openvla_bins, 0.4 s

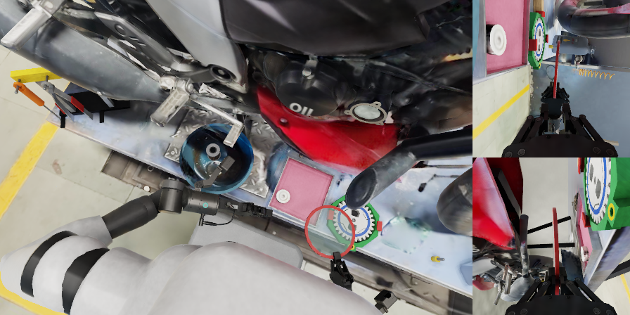R 269 261 777, -15 -95 26, -9 28 96, 5. L 85 151 785, 97 19 15, 20 -29 -93, 18. Camera 904, 0 -30 -95

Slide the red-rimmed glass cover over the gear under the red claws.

171 149 148 123 152 156 0 128 128 128 128 128 128 68
